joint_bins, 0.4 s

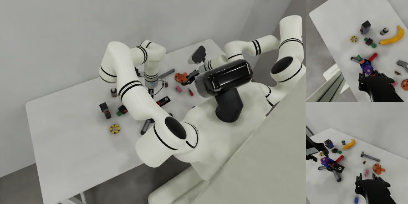R joints 45 64 -149 -116 37 47 56, 374 -158 151, 48 26 -84, 48 -88 0, 46. L joints -90 -85 162 71 75 66 61, 338 70 165, -1 1 -100, 84 -55 -2, 44. Camera -176 348 1035, 48 -27 -83, -49 -87 0

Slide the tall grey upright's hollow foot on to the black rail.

135 128 124 130 131 128 118 191 133 137 130 144 135 120 135 182
